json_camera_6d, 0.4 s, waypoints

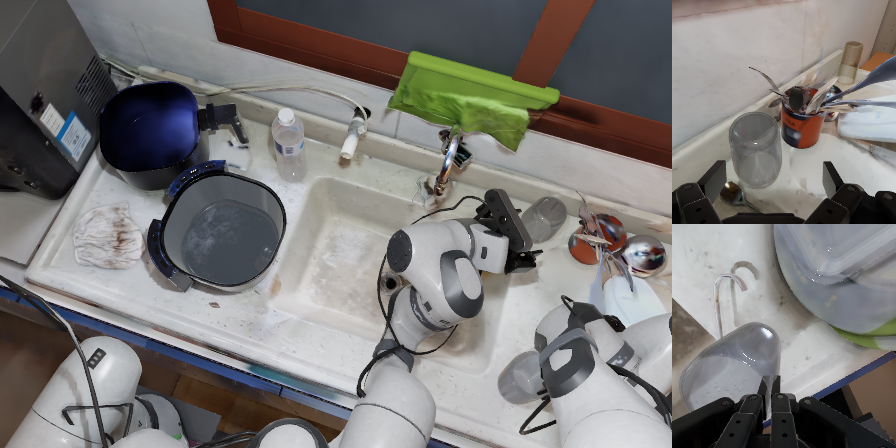R 386 309 1036, -22 47 86, 54 79 -29, 6. L 385 17 1129, 81 -8 58, 34 87 -36, 88. Camera 1193, 0 -37 -93
{"right": {"position": [0.386, 0.309, 1.036], "rotation": [0.815, -0.398, 0.421, 0.538, 0.790, -0.294], "gripper": 0.006}, "left": {"position": [0.385, 0.017, 1.129], "rotation": [0.476, -0.484, -0.734, 0.338, 0.871, -0.356], "gripper": 0.088}}

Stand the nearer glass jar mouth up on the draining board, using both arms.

{"right": {"position": [0.394, 0.322, 1.043], "rotation": [0.821, -0.395, 0.411, 0.536, 0.780, -0.322], "gripper": 0.000}, "left": {"position": [0.385, -0.005, 1.148], "rotation": [0.463, -0.503, -0.730, 0.388, 0.856, -0.343], "gripper": 0.088}}
